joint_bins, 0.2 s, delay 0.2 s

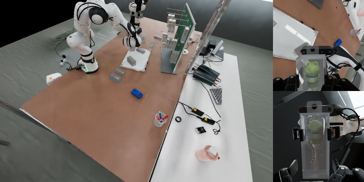R joints -3 29 44 -135 108 63 -58, 238 -43 471, -31 56 77, -51 59 -63, 76. L joints -32 -19 -30 -131 -17 152 -88, 288 -9 454, 31 -56 -77, 50 -59 63, 46. Camera 851 -1152 876, -24 55 -80, 88 47 6

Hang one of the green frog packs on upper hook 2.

128 128 128 128 128 128 128 218 128 128 128 128 128 128 128 16
